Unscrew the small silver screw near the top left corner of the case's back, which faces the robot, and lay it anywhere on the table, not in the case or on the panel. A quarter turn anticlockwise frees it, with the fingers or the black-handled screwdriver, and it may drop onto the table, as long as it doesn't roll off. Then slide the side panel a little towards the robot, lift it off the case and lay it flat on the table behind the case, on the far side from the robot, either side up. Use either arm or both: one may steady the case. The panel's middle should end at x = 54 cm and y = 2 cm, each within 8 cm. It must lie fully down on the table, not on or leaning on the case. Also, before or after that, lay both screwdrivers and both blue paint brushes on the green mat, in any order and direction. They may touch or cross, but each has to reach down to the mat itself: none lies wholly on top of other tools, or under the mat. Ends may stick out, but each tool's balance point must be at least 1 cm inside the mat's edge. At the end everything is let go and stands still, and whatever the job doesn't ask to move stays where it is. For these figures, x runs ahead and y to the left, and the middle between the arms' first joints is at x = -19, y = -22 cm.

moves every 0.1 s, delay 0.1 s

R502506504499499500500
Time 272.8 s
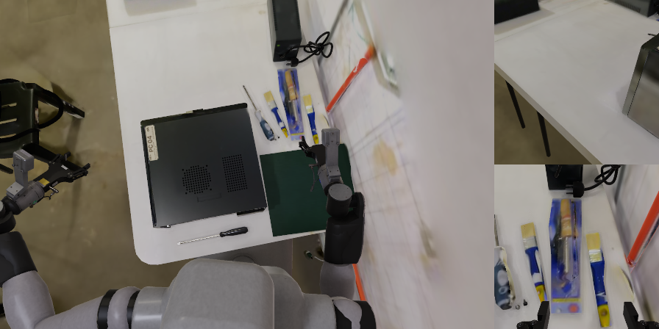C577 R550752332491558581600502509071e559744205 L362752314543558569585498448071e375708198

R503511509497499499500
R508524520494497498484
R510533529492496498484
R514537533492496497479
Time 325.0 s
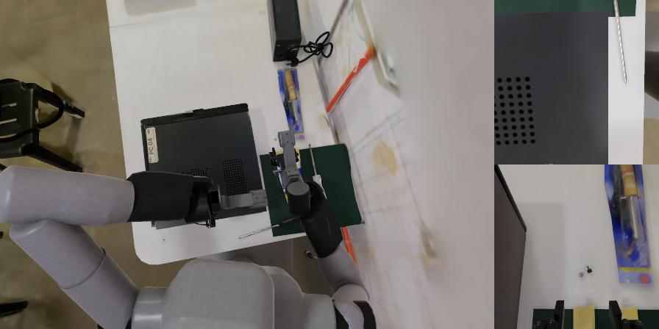C577 R524765326490572569599500514043e568742215 L468744272493600499516500401050e412626268

L500489497
L500484503e497488486
L501482506e497487484
L500481512
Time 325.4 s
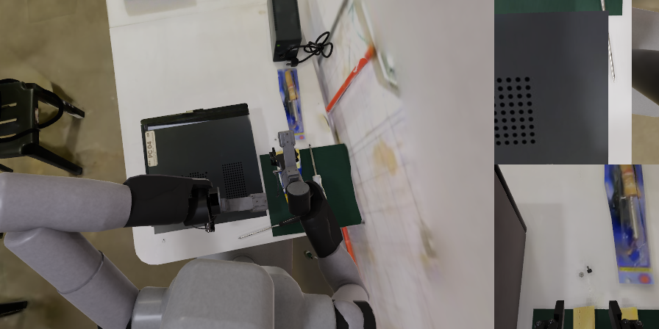C577 R524765326490572569599500514043e568742215 L468740269493600497516498401050e411623265

L501480513
L502487511
L502495507e500495494
L501498504e503495496
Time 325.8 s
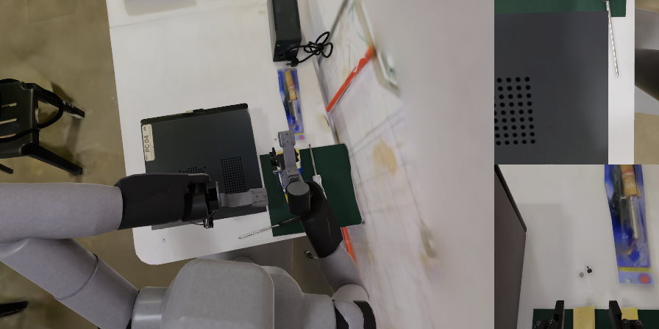C577 R524765326490572569599500514043e568742215 L468735271493600497516499401050e409621262

L500499504
L500499504
L500499504
L501499503
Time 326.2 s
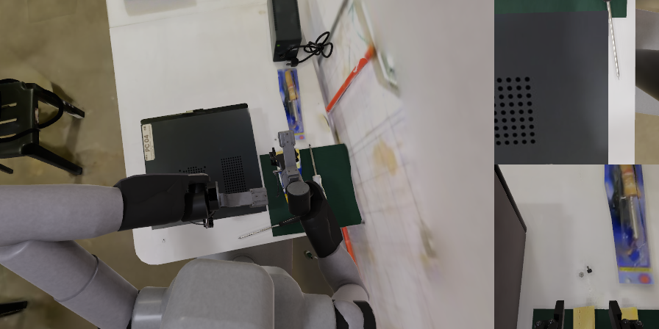C577 R524765326490572569599500514043e568742215 L468735272493600498516499401050e410620261

L501499502
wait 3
L498500507
L495500514
L490501527
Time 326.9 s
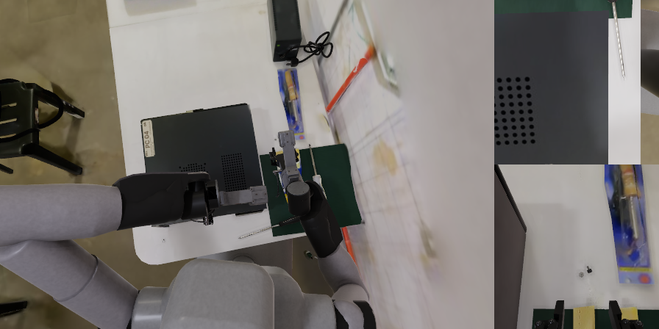C577 R524765326490572569599500514043e568742215 L467734275493600500515501401050e408621261

L486501537e487513505
L484501544e490510504
L482501546
L482501547500498500490
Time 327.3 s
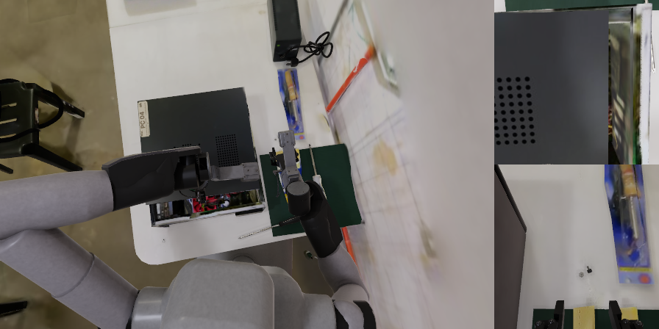C577 R524765326490572569599500514043e568742215 L462734291493600500514501401050e404625263

L482502546
L481502548
L481502548
L481501548500498501490e499518515
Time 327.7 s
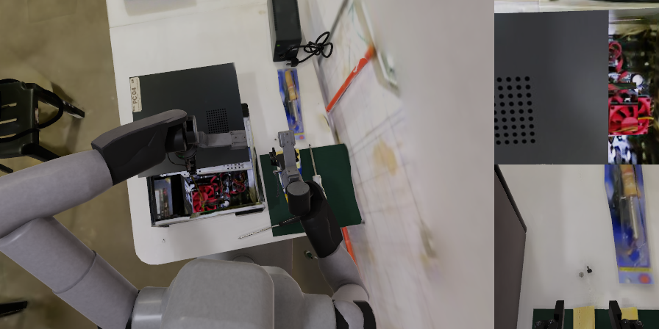C577 R524765326490572569599500514043e568742215 L455734311494600500515501401050e404628266

L481501549e496524517
L485503547500498499490
L484502548
L483502548e507523518
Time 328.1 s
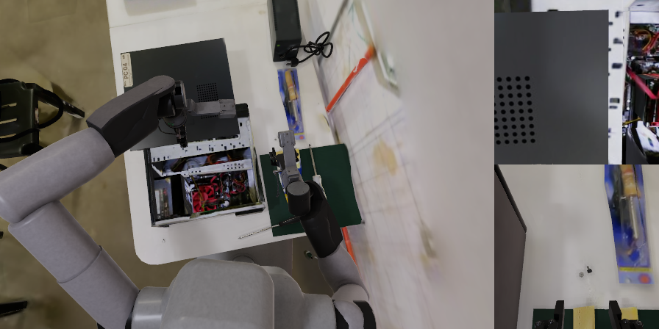C577 R524765326490572569599500514043e568742215 L447733331493600501516502401050e406635272

L482502549e506528520
L486504547
L484503548501499499490
L484509545
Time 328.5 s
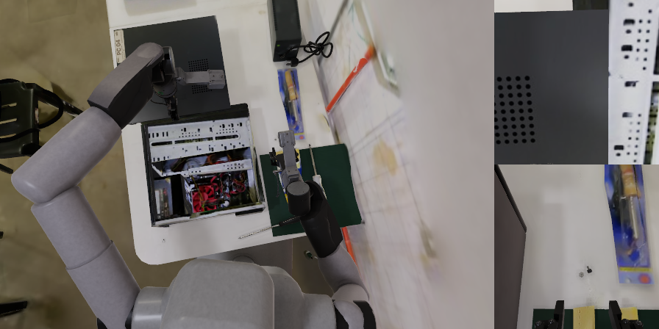C577 R524765326490572569599500514043e568742215 L440733352493600501516502401050e411644280

L484516541
L491530523e513538516
L497540508e501534509
L505545497
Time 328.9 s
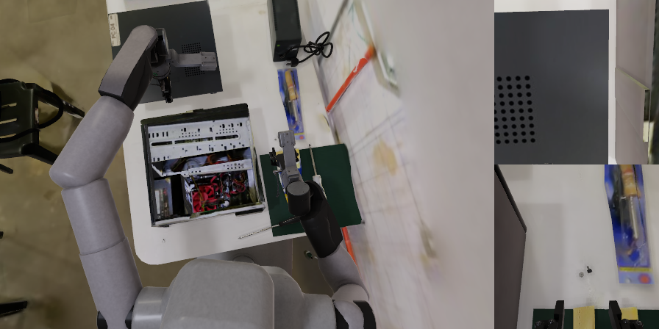C577 R524765326490572569599500514043e568742215 L435740366492600503516505401050e418656286

L502544497
L500543497
L502543497
L503543497
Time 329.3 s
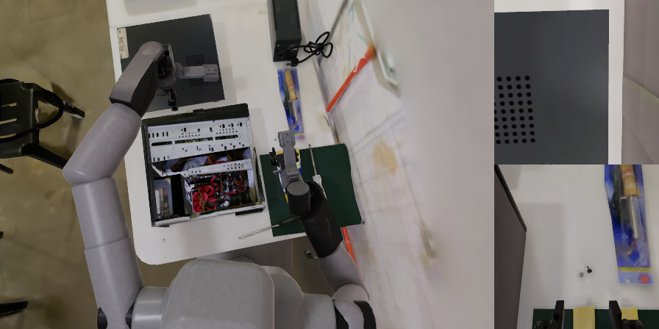C577 R524765326490572569599500514043e568742215 L435757365493600503517504402050e418666288

L502544497
L502544497
L502543497
L503534497
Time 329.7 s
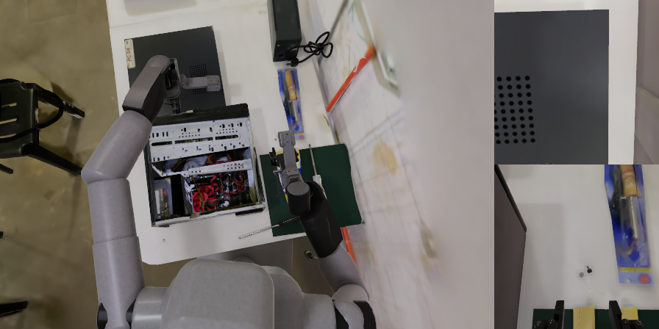C577 R524765326490572569599500514043e568742215 L435774365493600503517504401050e422677289

L502525497
L502518499
L502515499
L503509498500500500514
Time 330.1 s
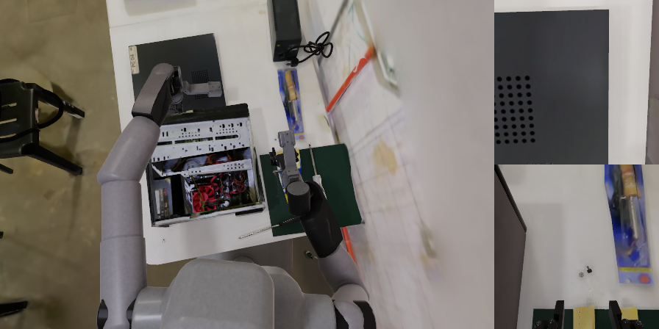C577 R524765326490572569599500514043e568742215 L435783365493600503517504401050e426684289

L503504497499500500509
L502501498499501500507
L502502497
L502504496
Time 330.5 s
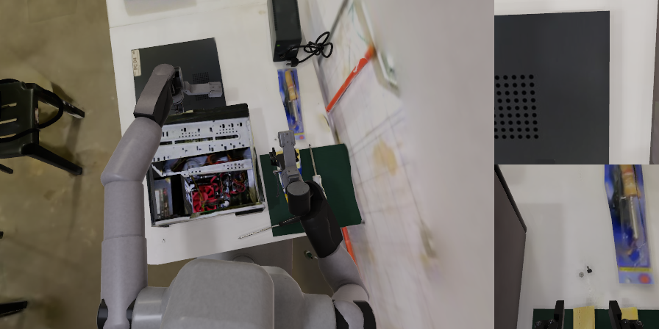C577 R524765326490572569599500514043e568742215 L435784366493600503516504401059e427686289

L501503497
L500502498
L502502497
L501502498
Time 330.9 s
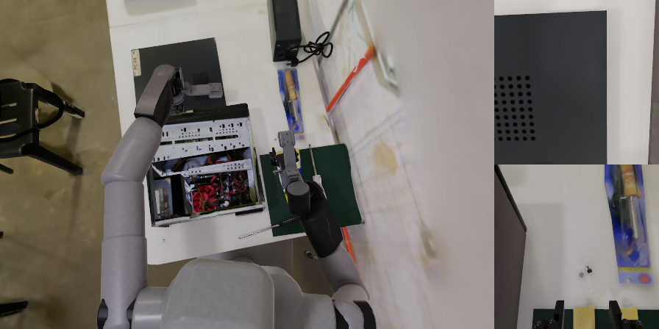C577 R524765326490572569599500514043e568742215 L436785365493600502516503401059e427686289

hold
hold
hold
hold
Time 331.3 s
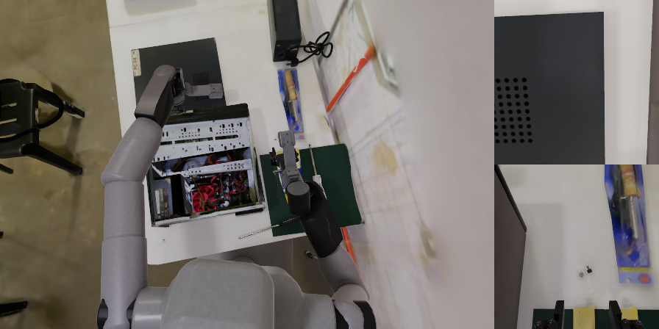C577 R524765326490572569599500514043e568742215 L435785365493600502516503401059e427686289

L500495500
L500491500
L494478501
L489468500
L474464499503499500500
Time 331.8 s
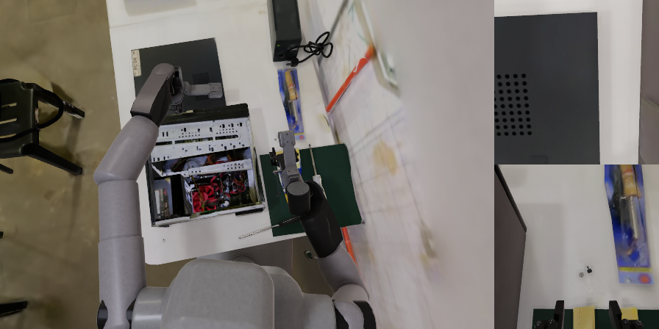C577 R524765326490572569599500514043e568742215 L434780364493600501516503401059e423681289

L462466497504500500500
L456468495503500501500e455476485
L459469495503500501500e460482483
L475477496
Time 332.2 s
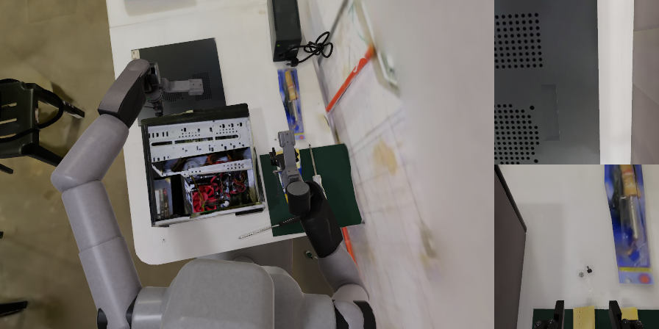C577 R524765326490572569599500514043e568742215 L419768362491599505515507401059e408670285

L483484498
L493492500
L497496501
L499498501
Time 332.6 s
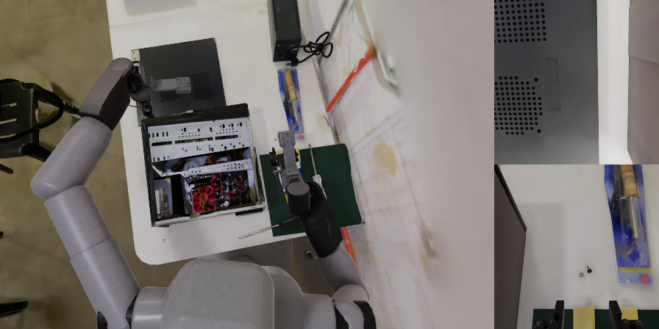C577 R524765326490572569599500514043e568742215 L413763361492599506516508402059e402667282

L499498501
L499498501
L499498501
hold
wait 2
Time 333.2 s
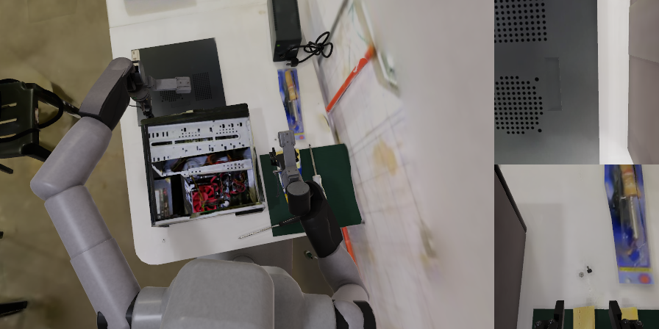C577 R524765326490572569599500514043e568742215 L413762361492599507516508402059e402667282

hold
hold
hold
hold
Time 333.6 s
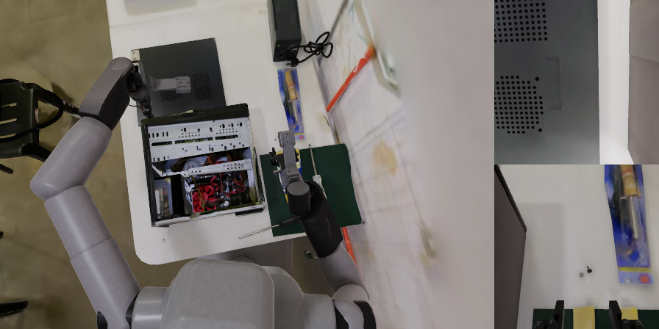C577 R524765326490572569599500514043e568742215 L413762361492599507516508402059e402667282

hold
hold
hold
hold
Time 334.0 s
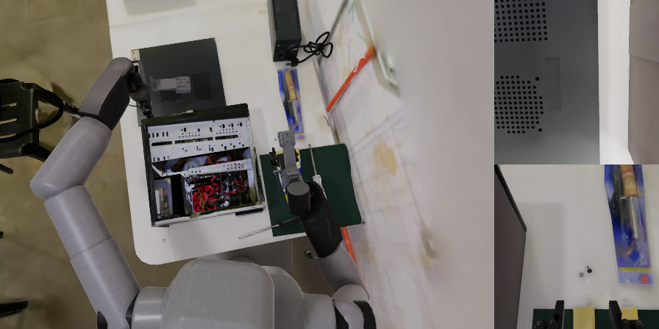C577 R524765326490572569599500514043e568742215 L413762361492599507516508402059e402667282

hold
hold
hold
hold
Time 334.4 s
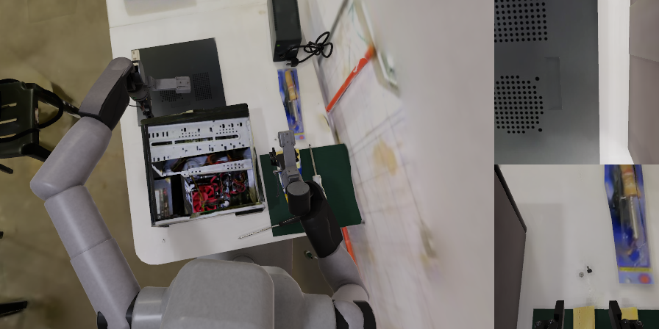C577 R524765326490572569599500514043e568742215 L413762361492599507516508402059e402667282

done
